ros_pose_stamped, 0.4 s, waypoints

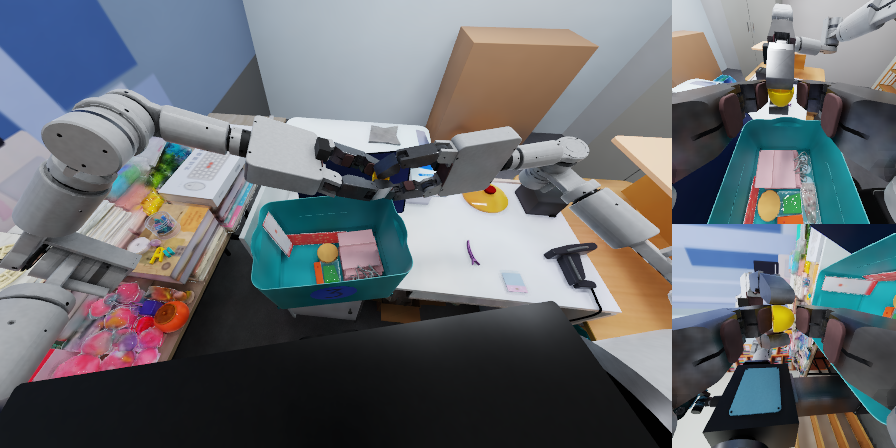R 416 -155 402, 1 100 -10, 0 -10 -100, 35. L 411 -165 409, -2 -92 -39, -100 2 0, 50. Base. Head -9 54. Camera 62 -10 751, 58 -8 -81, -14 -99 0
right_pose: {position: {x: 0.4163, y: -0.1548, z: 0.4023}, orientation: {x: -0.741, y: 0.005, z: -0.005, w: 0.672}}
right_gripper: {position: 0.0345}
left_pose: {position: {x: 0.4109, y: -0.1647, z: 0.4087}, orientation: {x: 0.583, y: -0.594, z: 0.387, w: 0.397}}
left_gripper: {position: 0.0499}
base: {forward: 0.0000, left: 0.0000, turn_left: 0.000}
head: {pan: -0.149, tilt: 0.949}

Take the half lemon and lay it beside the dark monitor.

right_pose: {position: {x: 0.4155, y: -0.1554, z: 0.4018}, orientation: {x: -0.742, y: 0.009, z: -0.003, w: 0.671}}
right_gripper: {position: 0.0340}
left_pose: {position: {x: 0.4103, y: -0.1647, z: 0.4085}, orientation: {x: 0.585, y: -0.592, z: 0.388, w: 0.395}}
left_gripper: {position: 0.0597}
